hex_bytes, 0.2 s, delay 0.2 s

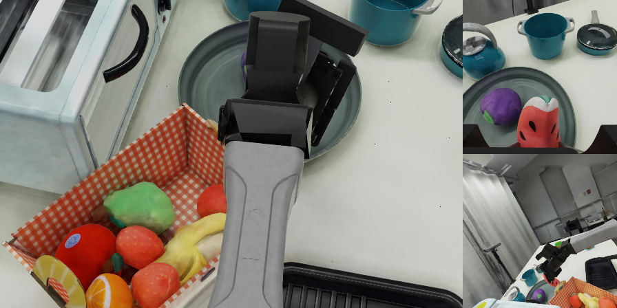R 82 681 494, 35 60 72, 86 10 -50, 41. Camera 777, 0 85 53, 100 0 0

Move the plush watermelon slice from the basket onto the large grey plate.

8088038017FC8027FAFFF
